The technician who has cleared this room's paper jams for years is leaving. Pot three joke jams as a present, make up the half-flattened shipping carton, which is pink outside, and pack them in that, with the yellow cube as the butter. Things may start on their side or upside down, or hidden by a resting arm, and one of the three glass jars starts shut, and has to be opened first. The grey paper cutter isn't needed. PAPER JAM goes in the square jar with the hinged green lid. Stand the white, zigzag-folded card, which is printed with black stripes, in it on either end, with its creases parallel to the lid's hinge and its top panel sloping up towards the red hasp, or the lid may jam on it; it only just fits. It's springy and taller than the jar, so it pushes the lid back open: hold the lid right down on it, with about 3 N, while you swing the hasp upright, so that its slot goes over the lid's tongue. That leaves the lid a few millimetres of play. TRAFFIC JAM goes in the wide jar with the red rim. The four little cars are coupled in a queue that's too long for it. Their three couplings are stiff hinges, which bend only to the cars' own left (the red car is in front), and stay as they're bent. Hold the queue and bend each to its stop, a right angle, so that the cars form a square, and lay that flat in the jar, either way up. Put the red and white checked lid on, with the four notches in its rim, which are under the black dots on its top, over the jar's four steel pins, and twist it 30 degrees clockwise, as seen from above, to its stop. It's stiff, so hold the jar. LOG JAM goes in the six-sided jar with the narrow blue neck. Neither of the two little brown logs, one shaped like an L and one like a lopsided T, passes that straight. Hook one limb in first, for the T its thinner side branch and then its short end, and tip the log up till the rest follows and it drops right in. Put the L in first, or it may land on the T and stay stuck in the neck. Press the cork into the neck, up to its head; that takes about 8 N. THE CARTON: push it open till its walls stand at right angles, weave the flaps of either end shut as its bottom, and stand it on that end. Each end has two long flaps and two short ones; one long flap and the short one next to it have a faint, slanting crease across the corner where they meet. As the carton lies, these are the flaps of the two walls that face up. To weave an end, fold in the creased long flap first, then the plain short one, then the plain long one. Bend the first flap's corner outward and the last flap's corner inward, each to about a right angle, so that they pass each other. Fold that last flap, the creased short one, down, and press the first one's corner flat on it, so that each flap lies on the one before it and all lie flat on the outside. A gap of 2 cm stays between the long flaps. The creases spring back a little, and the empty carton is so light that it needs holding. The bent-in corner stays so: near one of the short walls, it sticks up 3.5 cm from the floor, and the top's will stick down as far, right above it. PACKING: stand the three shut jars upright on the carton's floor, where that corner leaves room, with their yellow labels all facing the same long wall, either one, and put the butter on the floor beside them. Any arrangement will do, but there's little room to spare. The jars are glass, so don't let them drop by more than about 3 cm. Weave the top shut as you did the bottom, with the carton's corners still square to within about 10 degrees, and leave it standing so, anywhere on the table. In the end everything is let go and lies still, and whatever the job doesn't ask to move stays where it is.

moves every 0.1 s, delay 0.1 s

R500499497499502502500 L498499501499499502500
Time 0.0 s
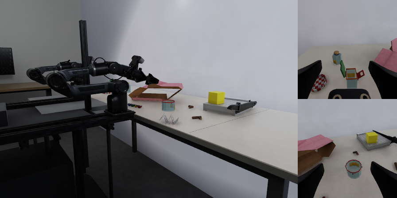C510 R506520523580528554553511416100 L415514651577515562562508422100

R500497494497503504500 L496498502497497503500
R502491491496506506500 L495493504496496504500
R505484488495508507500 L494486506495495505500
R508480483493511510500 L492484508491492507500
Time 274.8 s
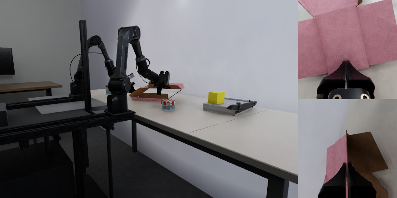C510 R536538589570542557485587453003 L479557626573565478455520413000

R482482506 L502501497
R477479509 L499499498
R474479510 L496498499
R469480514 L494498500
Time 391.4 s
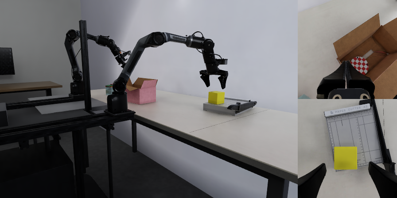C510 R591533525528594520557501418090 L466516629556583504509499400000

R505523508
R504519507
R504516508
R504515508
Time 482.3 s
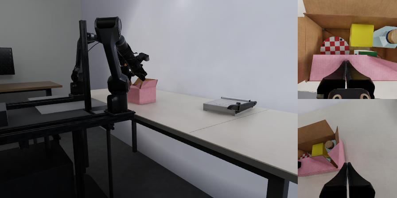C510 R494523559541573554557525422000 L466538603520596518568500426000

L500505504
L500504503
L499502502
L498502501
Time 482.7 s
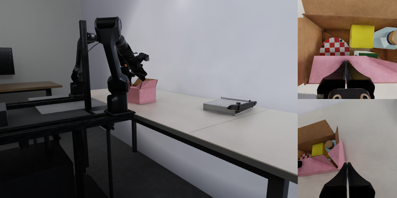C510 R494523559541573554557525422000 L466538604521596518568499426000

L498502501
L498502501
L498502501
L498502501
L498502501
L498502501
L498502501
L499501501
L499501501
L499493501
L499484502
L497470507501501496500
L496457510501502492500
L491448518501503486500
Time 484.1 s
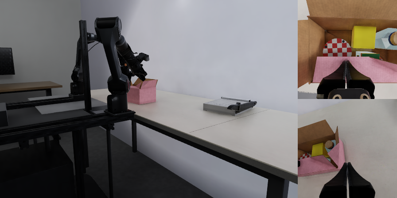C510 R494523559541573554557525422000 L465534606522596519567499426000

L484447526502503484500
L481455531502501485500
L482462531503500486500
L486469526502500487500
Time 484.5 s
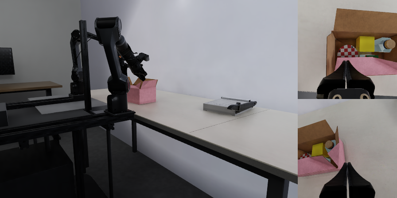C510 R494523559541573554557525422000 L458522616534591522567493426000

L485479527503500490500
L483488530504499493500
L488492523504500495500
L492505517505502500500
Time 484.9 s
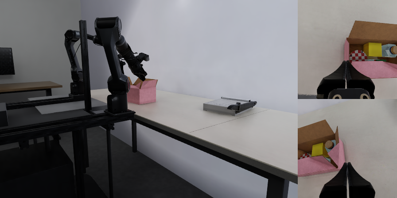C510 R494523559541573554557525422000 L451520626538589527568493427000

L495516513505503504500
L497514509504503504500
L503515502503504505500
L507515496503505505500
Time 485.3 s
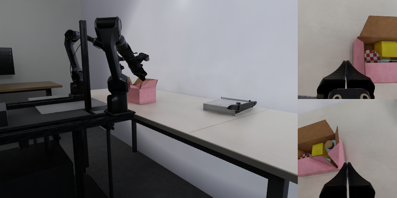C510 R494523559541573554557525422000 L449527630532590531567502425000

L515508487502504503500
L521499480501503500500
L527492474500502497500
L527490473499501496500
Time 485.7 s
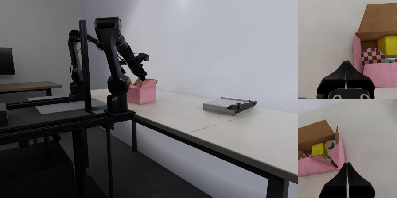C510 R494523559541573554557525422000 L454531626529591531563507423000

L525495474499500497500
L522499476499499497500
L517498481499499497500
L514500484499500497500
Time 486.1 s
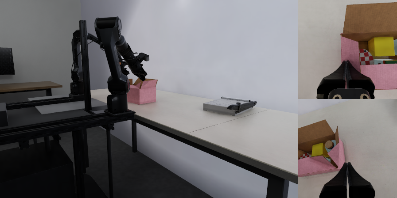C510 R494523559541573554557525422000 L459533621528591532564508423000

L513501485499500496500
L513502486499501496500
L512502486498501496500
L511499487498501496500
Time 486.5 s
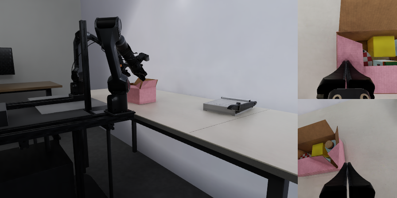C510 R494523559541573554557525422000 L460536619527590534564509424000

L511499487497501496500
L510501488497501496500
L510502487497502496500
L509503488498501496500
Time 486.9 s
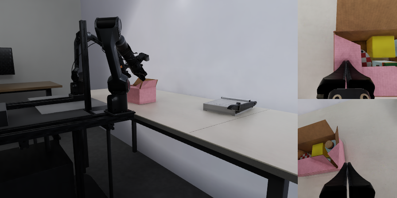C510 R494523559541573554557525422000 L461538618528590533564508424000

L507501490498501497500
L505500491
L503500491
L503500491
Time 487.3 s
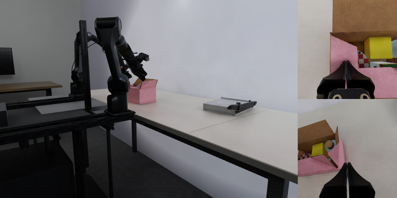C510 R494523559541573554557525422000 L463538618530590533564507424000

L503500491
L503500491
L503500492
L503500491
L503500491
L502500492
L502500492
L503500492
L502500492
L503490491
L504481491
L510467496494501498500
L517453500490500496500
L526448509486500495500
L532449514484500495500
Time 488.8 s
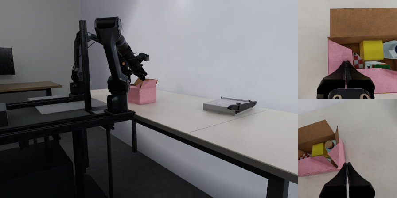C510 R494523559541573554557525422000 L468530619531592525564500424000

L534456516485502494500
L534464515486503495500
L525475509489503496500
L527479509489505495500
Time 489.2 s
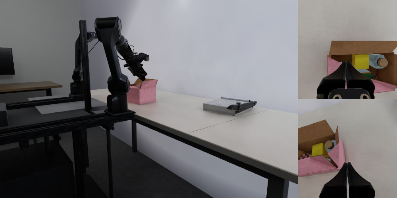C510 R494523559541573554557525422000 L478520626534593512564486425000

L531480511489507495500
L526482507491506495500
L527490508491508496500
L530497510489509496500
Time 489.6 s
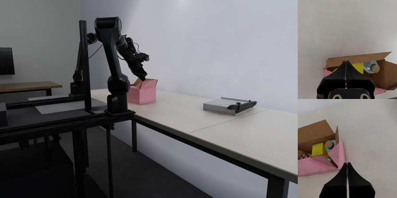C510 R494523559541573554557525422000 L486519631536593501560477424000

L524497505491509496500
L519506503489510498500
L516514501487511499500
L513511497489511499500
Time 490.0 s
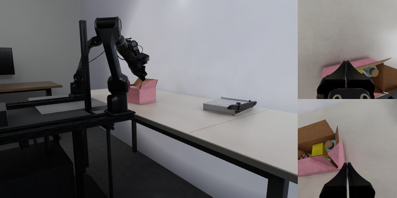C510 R494523559541573554557525422000 L493526635535593486554468422000

L506508493491509499500
L500503487492508498500
L493493481494506497500
L487488476496504497500
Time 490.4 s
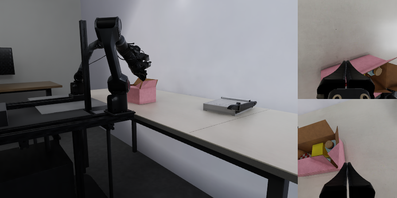C510 R494523559541573554557525422000 L492533633530592475549463421000

L485480475498502496500
L484476473499501495500
L483480470499502496500
L482484469498501496500
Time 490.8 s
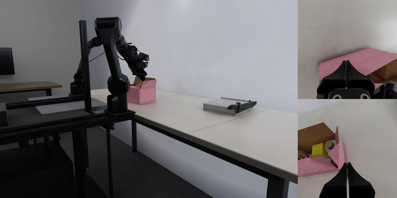C510 R494523559541573554557525422000 L485531628530592475548462421000

L485493471498501496500
L487499474498501496500
L488501474499501496500
L489500475499501496500
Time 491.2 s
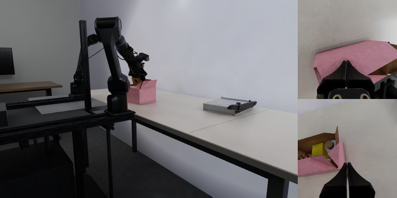C510 R494523559541573554557525422000 L479534623532592476549462421000

L490498476498502497500
L490500477497502499500
L491501478497503499500
L492502480497503499500
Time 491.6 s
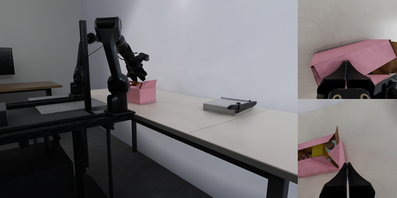C510 R494523559541573554557525422000 L477536620535591477549461422000

L493501481497503500500
L494501482498503500500
L494503483498503501500
L494506483497503501500
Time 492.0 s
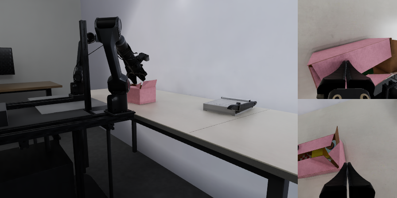C510 R494523559541573554557525422000 L476537619537590477548461422000

L493508483497503502500
L493506484497504502500
L494504484497504502500
L494503485497504502500
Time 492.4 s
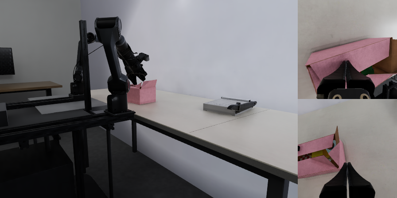C510 R494523559541573554557525422000 L476538619537590477548460422000

L494503486498503502500
L494503486498503503500
L494503486498503503500
L494503486498503503500
L494502487498503502500
L494503487498503503500
L494503487498503503500
L494502487498503503500
L494503487498503503500
L494503487498503502500
L494502487498503502500
R500491501501499500500 L494495487498503503500
R500482502502499500500 L493486486498503503500
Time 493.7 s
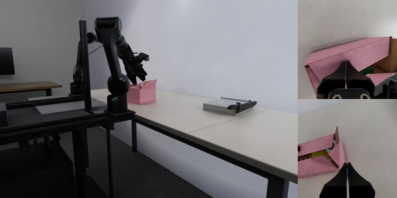C510 R494523559541573554558525422000 L476538618537590476547460422000

R501469509503498500500 L498483489498504499500
R502461513 L504481493498505494500
R502466512502499500500 L509480496498505491500
R502470517499498501500 L516481500499505486500
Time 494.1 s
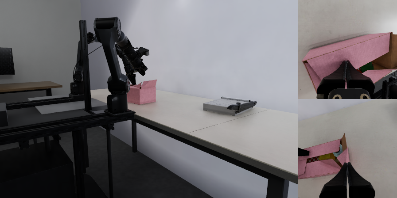C510 R494512563540570559560529425000 L475537617535590474545459420000

R503474523496497503500 L523482506501505481500
R502481519496498503500 L522483506501504483500
R501490523493497503500 L519486505502502486500
R501495527491496504500 L514491503501501489500
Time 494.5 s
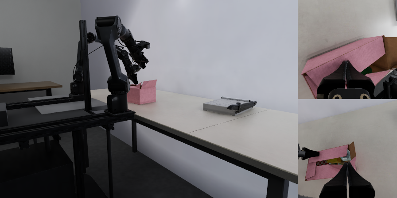C510 R494505570536573557562527426000 L479536619545585473535455418000

R502506532487494506500 L509497501501501492500
R501517532484493507500 L507501500500501494500
R500530526482493509500 L506503499500500495500
R500537520481493510500 L504506499499500496500
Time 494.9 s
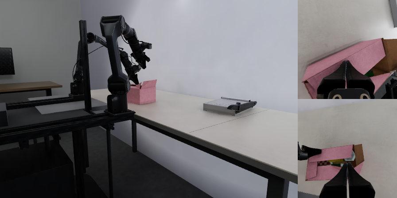C510 R495509581527584547565519427000 L481538620550582473532453417000

R500540513480493512500 L502505498
R499541510481492513500 L500504498
R498542506482492515500 L499504497
R497542504483492516500 L499504497
